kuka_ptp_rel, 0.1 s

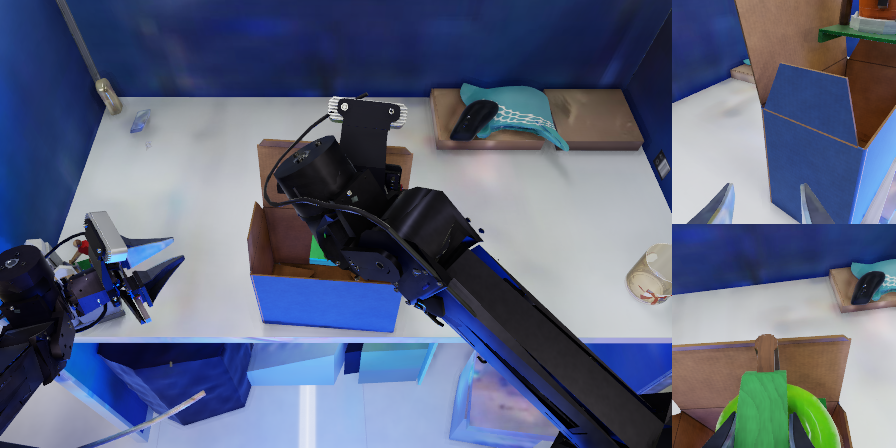R joints 49 108 131 -63 47 35, 407 -47 374, 88 -10 -47, -14 -99 -4, 22. L joints 9 91 49 27 67 15, 406 215 209, 53 -84 -9, -84 -54 1, 32. Camera -6 3 854, 57 -3 -82, -6 -100 0

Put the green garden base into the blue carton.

R: PTP_REL {A1 -0.19, A2 -0.05, A3 -0.42, A4 0.44, A5 -0.29, A6 -0.25}
R: GRIP(0.0)
L: GRIP(31.7)
